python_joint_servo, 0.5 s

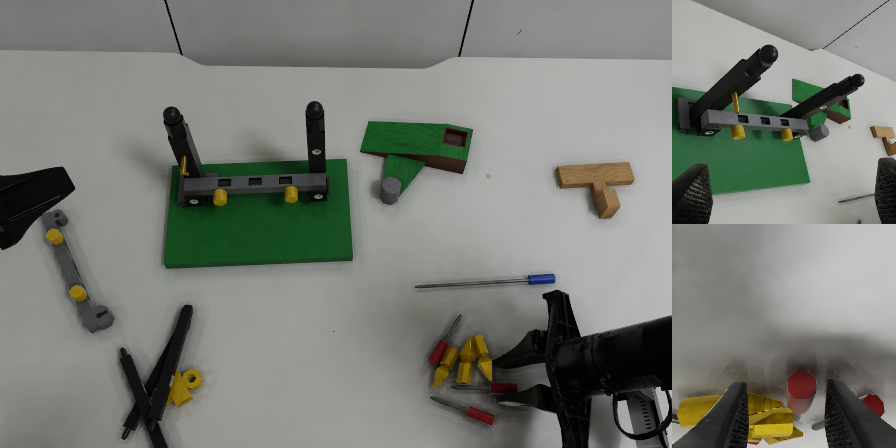R joints -10 106 -19 74 36 10, 178 -201 17, 4 59 -81, -100 5 -1, 32. L joints 29 63 -25 -81 58 66, 275 238 250, 71 -55 -44, -15 -73 67, 68. Camera 11 -14 700, 47 0 -89, 1 -100 0
right.servo_j([-0.172, 1.847, -0.335, 1.285, 0.633, 0.174])
right.gripper.move(0.032)
left.servo_j([0.501, 1.091, -0.437, -1.406, 1.017, 1.148])
left.gripper.move(0.068)

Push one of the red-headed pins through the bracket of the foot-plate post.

right.servo_j([-0.169, 1.847, -0.329, 1.285, 0.624, 0.172])
right.gripper.move(0.027)
left.servo_j([0.501, 1.091, -0.437, -1.406, 1.016, 1.148])
left.gripper.move(0.069)
